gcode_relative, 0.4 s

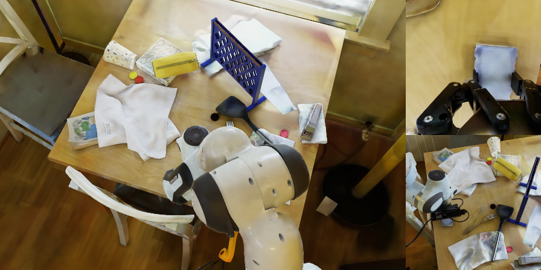R 420 176 20, 0 0 -100, -94 33 0, 46. Camera -84 164 1367, 45 0 -89, 0 -100 0

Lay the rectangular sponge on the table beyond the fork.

G91 G1 X-0.4 Y0.0 Z2.9 A0.0 B0.0 C0.0 S4.2
